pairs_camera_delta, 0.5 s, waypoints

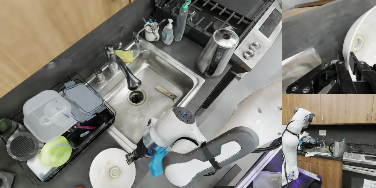R -40 270 740, -48 62 62, -72 12 -68, 16. Camera 977, 1 -45 -89

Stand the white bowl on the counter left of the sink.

position x=-10 y=-1 z=-3 rotation rx=-0.3 ry=-0.3 rz=+0.2 grip=+5
